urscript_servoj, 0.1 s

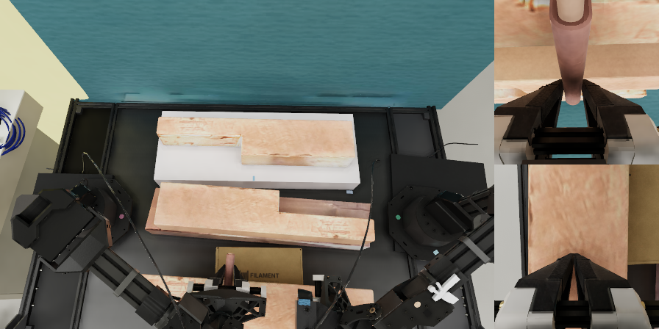R joints 45 2 18 -25 51 55, -227 -87 158, 1 50 -87, 100 -4 -1, 0. L joints -37 26 -13 33 102 57, -148 69 178, 66 0 -75, 4 100 3, 18. Camera -182 29 915, 35 1 -94, 2 -100 0
servoj([0.7926, 0.0333, 0.3055, -0.4329, 0.8944, 0.9611]) # right
rq_move(255) # right
servoj([-0.6385, 0.4463, -0.2204, 0.5803, 1.7795, 0.9921]) # left
rq_move(175) # left

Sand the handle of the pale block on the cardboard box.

servoj([0.7921, 0.0445, 0.3256, -0.4193, 0.8955, 0.9605]) # right
servoj([-0.6132, 0.5073, -0.3347, 0.6281, 1.8154, 1.0296]) # left
rq_move(255) # left
